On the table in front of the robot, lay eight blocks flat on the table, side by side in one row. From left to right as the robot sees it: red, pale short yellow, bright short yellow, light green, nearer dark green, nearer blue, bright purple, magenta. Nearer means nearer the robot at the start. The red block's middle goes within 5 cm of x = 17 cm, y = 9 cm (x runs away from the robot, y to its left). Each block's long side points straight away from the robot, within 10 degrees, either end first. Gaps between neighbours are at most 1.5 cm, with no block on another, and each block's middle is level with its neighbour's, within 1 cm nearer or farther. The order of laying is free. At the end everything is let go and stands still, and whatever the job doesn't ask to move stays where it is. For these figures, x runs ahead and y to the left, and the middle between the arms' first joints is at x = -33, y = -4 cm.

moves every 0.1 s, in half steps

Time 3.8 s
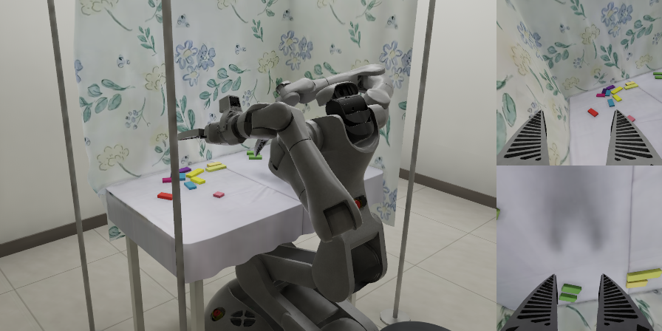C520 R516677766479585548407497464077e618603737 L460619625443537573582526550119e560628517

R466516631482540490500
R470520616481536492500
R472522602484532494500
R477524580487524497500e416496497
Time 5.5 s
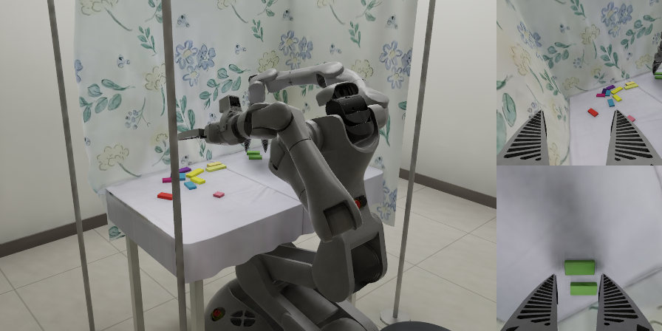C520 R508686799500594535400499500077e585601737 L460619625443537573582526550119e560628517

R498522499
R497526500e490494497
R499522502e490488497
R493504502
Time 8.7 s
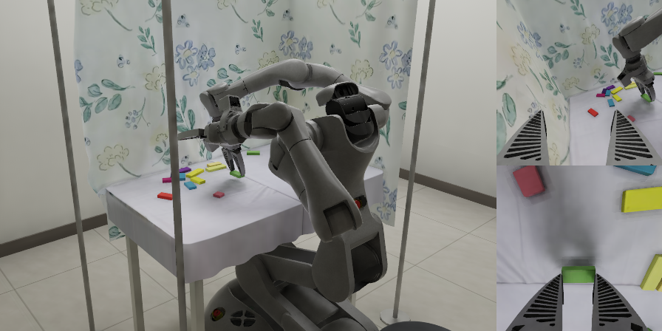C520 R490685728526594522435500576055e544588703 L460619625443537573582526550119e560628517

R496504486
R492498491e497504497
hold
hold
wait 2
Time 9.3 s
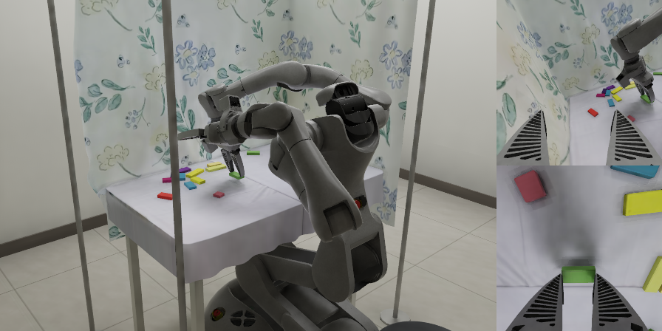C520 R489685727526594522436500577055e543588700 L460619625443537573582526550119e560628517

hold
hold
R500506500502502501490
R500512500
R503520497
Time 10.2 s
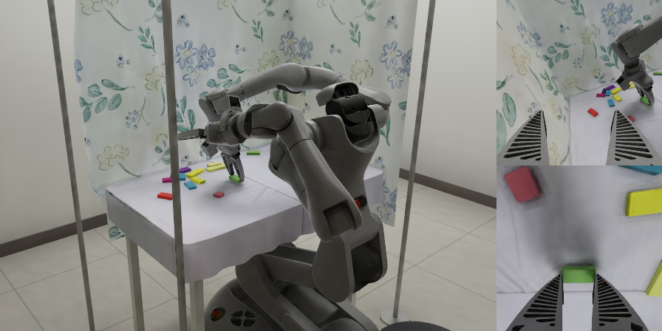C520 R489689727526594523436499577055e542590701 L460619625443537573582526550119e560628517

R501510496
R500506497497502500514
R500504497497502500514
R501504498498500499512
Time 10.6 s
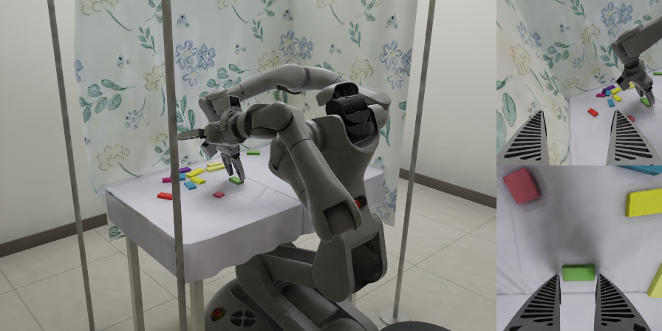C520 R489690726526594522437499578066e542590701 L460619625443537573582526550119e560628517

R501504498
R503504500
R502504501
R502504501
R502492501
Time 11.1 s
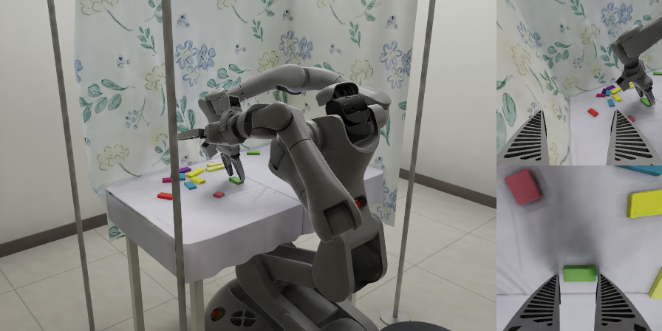C520 R489690726526594522437500578067e542590700 L460619625443537573582526550119e560628517

R502480501
R502470504
R503468505
R518472510500496503512
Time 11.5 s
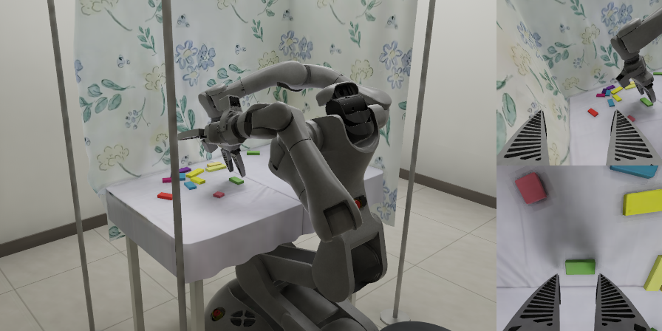C520 R490685726526594522436500577069e545586701 L460619625443537573582526550119e560628517

R531474513497492503512
R565476526495488506506e581428566
R587484534492482509500e615422584
R614488544488480511500
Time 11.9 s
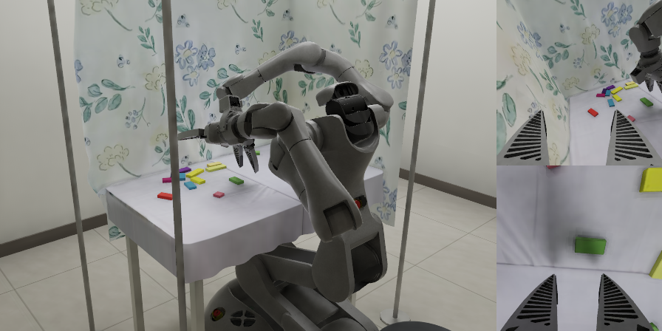C520 R503682731520596521428500569077e561573713 L460619625443537573582526550119e560628517

R621492539485478511500
R625494540485478511500
R621494539487476512500
R618496534484474513500e689504539
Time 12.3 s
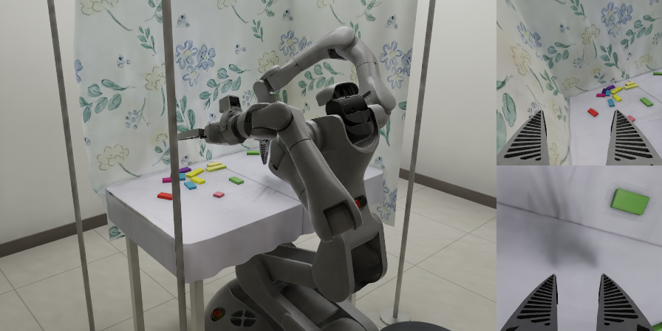C520 R529682741511598516417500556077e594565724 L460619625443537573582526550119e560628517

R613498530484474513500e688526525
R607506522484478510500
R595504520484480510500
R580504520485482508500
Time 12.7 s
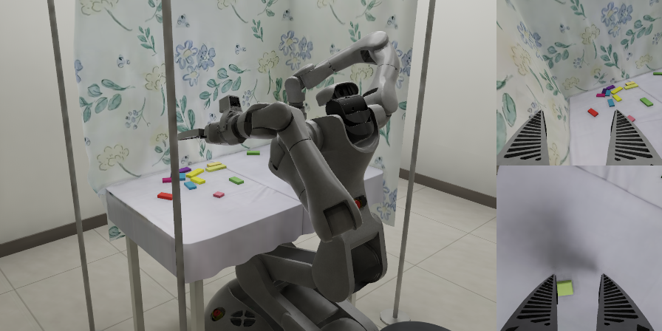C520 R552684748505600507409501542077e626572726 L460619625443537573582526550119e560628517

R567506517488482508500
R552508515491486508500e578554485
R541506511492490506500e562554489
R529510506493494505500
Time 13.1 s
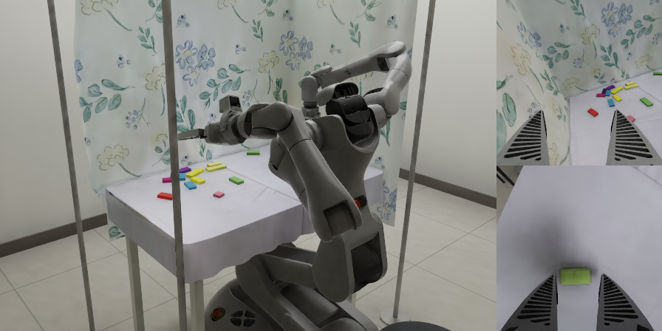C520 R564686752501600502406500534077e640580723 L460619625443537573582526550119e560628517

R519510503496494505500
R510508501
R504504498
R503504500
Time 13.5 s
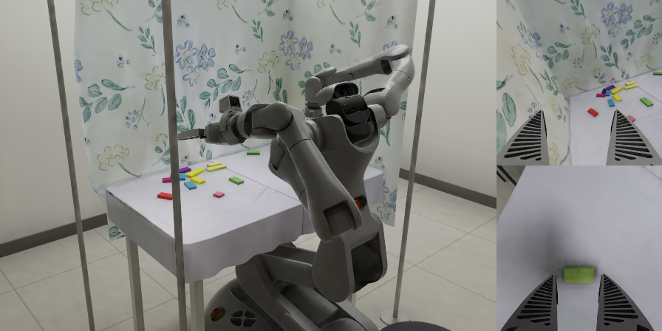C520 R566687753500600501405499532077e643583722 L460619625443537573582526550119e560628517

hold
R503502497
R501502496
R501502496
R501504496
R501504496
R501502496
R501502496
R501504496
R501504496
R501502496
R501502496
R501504496
R501504496
R501502496
R501502496
R501504496
R501504496
R501502496
R501502496
R501504496
R501504496
R501502496
R501502496
R500510494
R498516496
R498524496498498499500
R500526497
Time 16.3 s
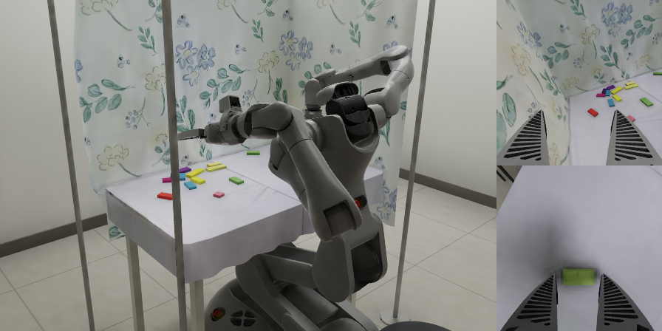C520 R565690752500600500405499531077e643584723 L460619625443537573582526550119e560628517

R501522498e499520507
R501518498e500522506
R501514493
R500510494
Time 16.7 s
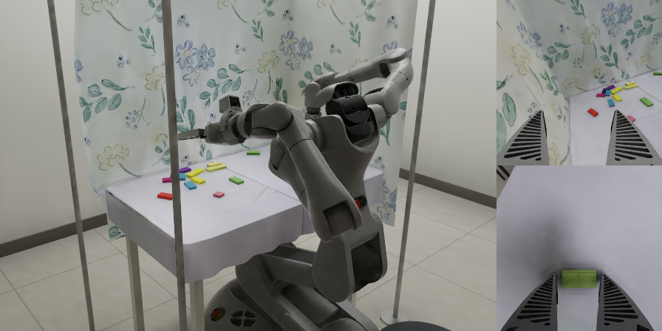C520 R566692753500600500405500531077e643586723 L460619625443537573582526550119e560628517

R500506497497500500463
R500504497497500500463
R498502496497500500482
R498502493498500499484
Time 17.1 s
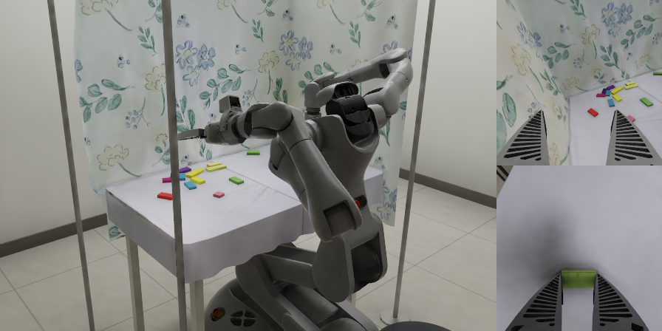C520 R565692753500600500405500531057e643587724 L460619625443537573582526550119e560628517

R500502494500498500484
R502504494500500500484e504508498
R501488496
R501474496
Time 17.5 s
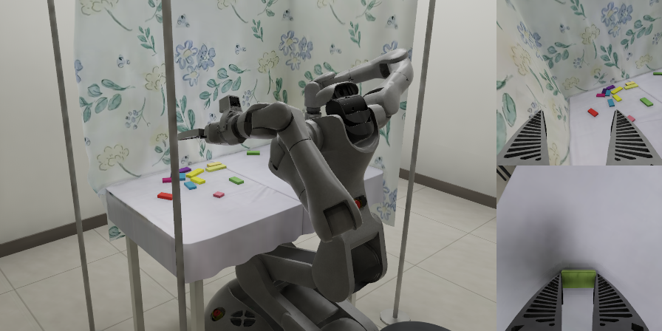C520 R566691753501600500405501531057e643587723 L460619625443537573582526550119e560628517

R494464498
R491462495
R473464488499504502490
R455468483499508502490
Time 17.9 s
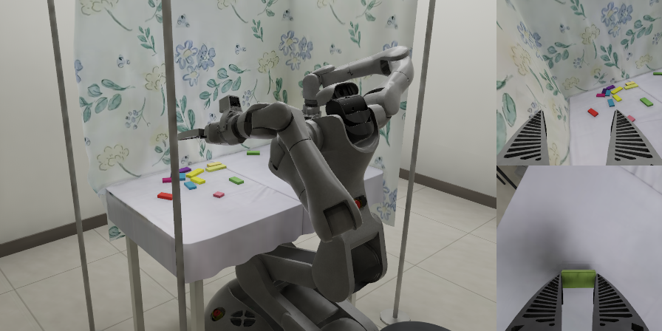C520 R561683751499600500406499533057e640583724 L460619625443537573582526550119e560628517

R425484468498514499490
R398494453498520499490
R392510448498522496490
R389516448498524493490
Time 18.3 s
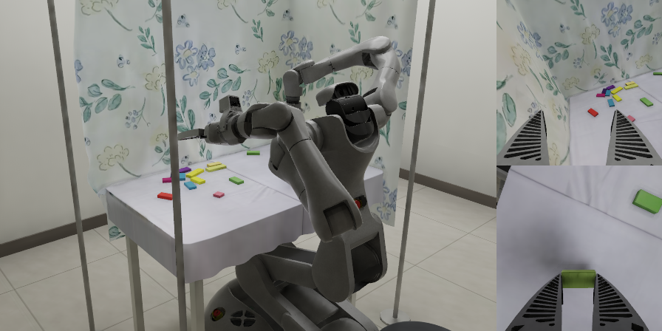C520 R539679743497600500412498547057e622576729 L460619625443537573582526550119e560628517

R385518450500524494490
R385518450500524494490
R385518450500524494490
R382518453501522496490
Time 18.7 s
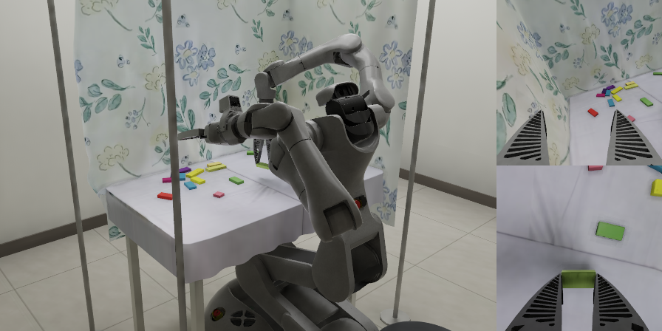C520 R513680733499600500421499562057e594574730 L460619625443537573582526550119e560628517

R390522454500522497490e371540488
R396522456500520497490e381550483
R414528459498518496490
R421528460498516496490
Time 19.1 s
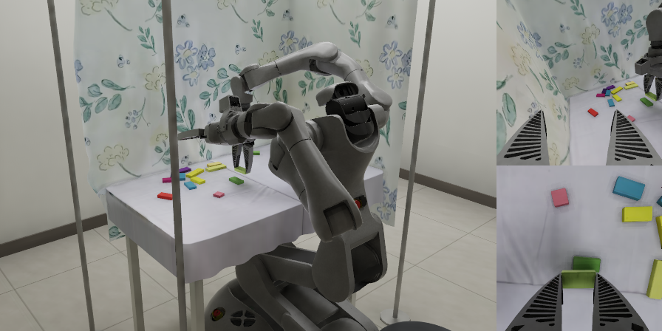C520 R492682725499600500430499572057e571581726 L460619625443537573582526550119e560628517

R438524468498514499490
R449522470498510499490
R464518480498506499490
R476516482498504499490
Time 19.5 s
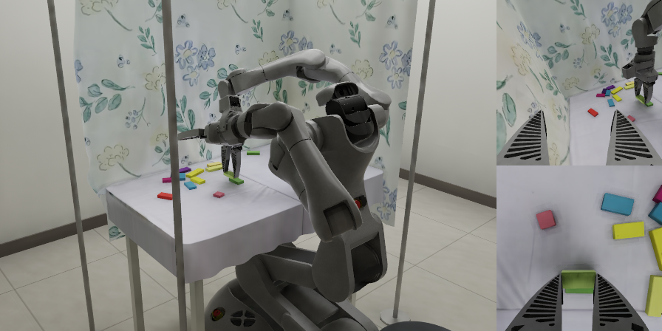C520 R482685721499600500435500576057e560586721 L460619625443537573582526550119e560628517

R488512490
R496510492
R500506494
R498504496
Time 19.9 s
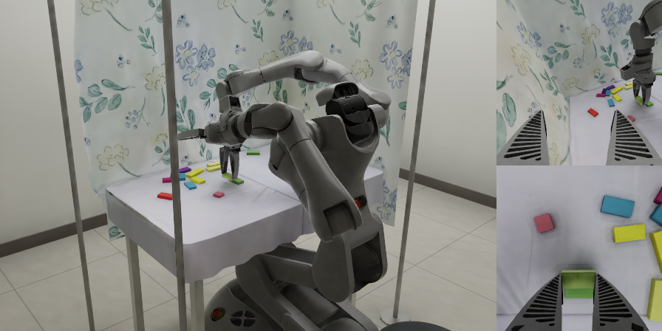C520 R481686720500600500436500577057e559587720 L460619625443537573582526550119e560628517

R500504497
R501504496
R501504496
R501504496
R501504496
R501504496
hold
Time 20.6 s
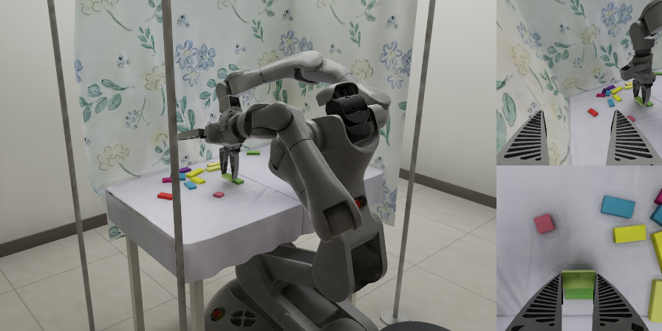C520 R481686720500600500436500577057e558587720 L460619625443537573582526550119e560628517

hold
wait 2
R500506500
R498512499
R500516497
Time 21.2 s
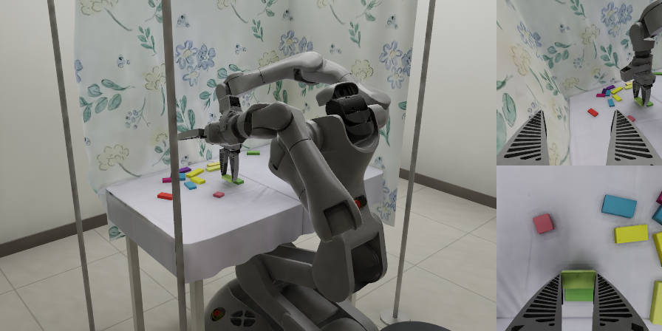C520 R481688720500600500436500577057e558588720 L460619625443537573582526550119e560628517

R500518497
R500516497
R500514497
R501508498
